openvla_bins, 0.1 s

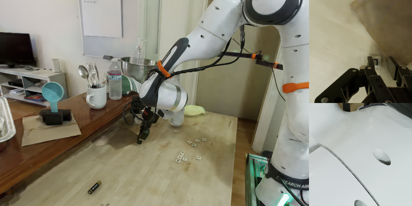R -68 168 881, -39 85 35, -3 -39 92, 29. Camera 518, 5 -92 -38

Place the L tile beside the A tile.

128 128 128 128 128 128 82
